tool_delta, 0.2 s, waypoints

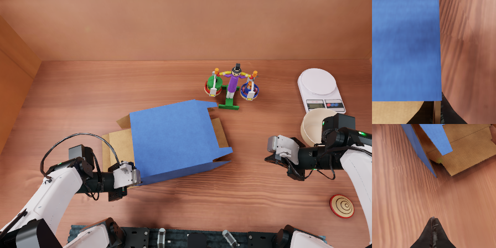R 223 601 173, -61 77 19, 27 -2 96, 0. L -186 675 127, 68 72 14, 18 2 -98, 3. Camera 752, -4 90 44, 100 4 0

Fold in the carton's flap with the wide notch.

R498491509504504498500 L526503524484505515497
